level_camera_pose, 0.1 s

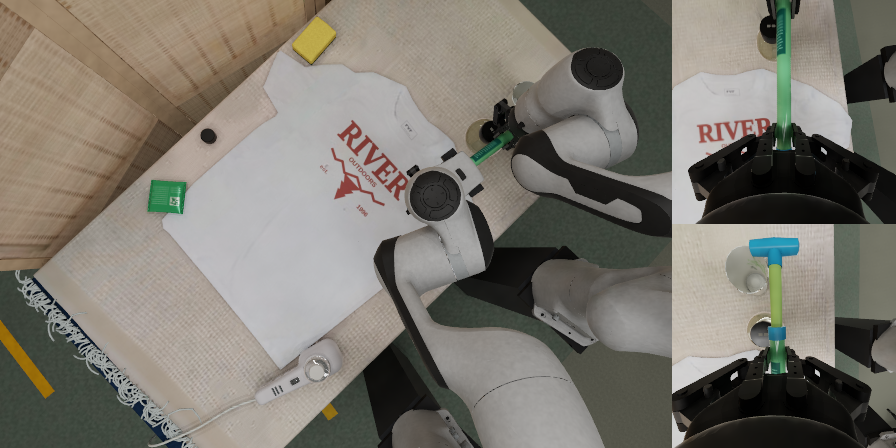R 373 895 238, 2 100 -4, 59 -4 -81, 23. L 207 889 115, 21 97 14, 59 -1 -81, 23. Camera 1037, 1 100 6, 100 -1 0
R593724309502600496559496419023 L552722279521597514559499419023

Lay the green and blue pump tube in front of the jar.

R609722310498600499564500423004 L570721276519597515564500423004
